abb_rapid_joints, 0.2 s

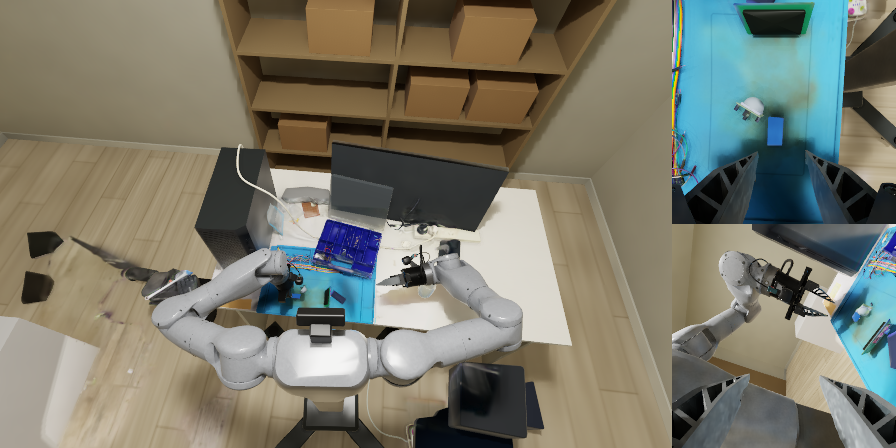R joints -3 -16 -35 -88 91 32 85, 285 -181 199, -20 97 -10, 37 -2 -93, 52. L joints 45 -31 -29 -122 11 54 -81, 300 145 81, 1 -16 -99, -100 4 -2, 36. Camera -170 -42 1329, 52 1 -85, 1 -100 -1
T_ROB_R: MoveAbsJ [-3.1,-16.0,-35.0,-87.9,90.5,31.5,84.5], vmax, fine, tool0;
T_ROB_R: g_MoveTo 51.8;
T_ROB_L: MoveAbsJ [44.5,-30.5,-29.5,-122.4,11.2,53.7,-80.7], vmax, fine, tool0;
T_ROB_L: g_MoveTo 35.8;

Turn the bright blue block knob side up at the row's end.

T_ROB_R: MoveAbsJ [-4.9,-18.8,-35.5,-85.8,91.2,30.7,87.0], vmax, fine, tool0;
T_ROB_R: g_MoveTo 51.3;
T_ROB_L: MoveAbsJ [37.3,-32.9,-21.9,-119.9,11.1,52.5,-82.8], vmax, fine, tool0;
T_ROB_L: g_MoveTo 34.7;
